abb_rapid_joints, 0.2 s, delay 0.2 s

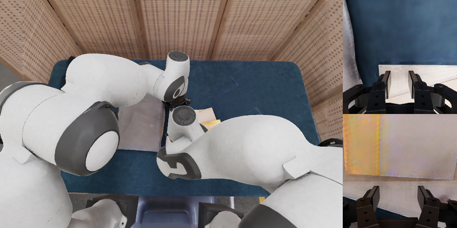R joints 13 12 20 -154 -3 165 59, 333 -16 33, -3 5 -100, -93 -36 1, 52. L joints -10 33 -15 -114 5 136 -73, 501 -1 25, -19 0 -98, 1 -100 0, 25. Camera 154 -17 858, 36 4 -93, 9 -100 -1
T_ROB_R: MoveAbsJ [12.5,11.6,20.1,-154.3,-2.9,165.4,58.7], vmax, fine, tool0;
T_ROB_R: g_MoveTo 51.7;
T_ROB_L: MoveAbsJ [-10.2,33.1,-15.1,-114.5,5.1,136.3,-73.4], vmax, fine, tool0;
T_ROB_L: g_MoveTo 25.1;

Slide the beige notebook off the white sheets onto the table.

T_ROB_R: MoveAbsJ [12.5,14.3,19.9,-152.9,-3.4,166.6,58.9], vmax, fine, tool0;
T_ROB_R: g_MoveTo 51.9;
T_ROB_L: MoveAbsJ [-10.1,34.0,-15.2,-114.0,4.9,136.9,-73.2], vmax, fine, tool0;
T_ROB_L: g_MoveTo 25.2;
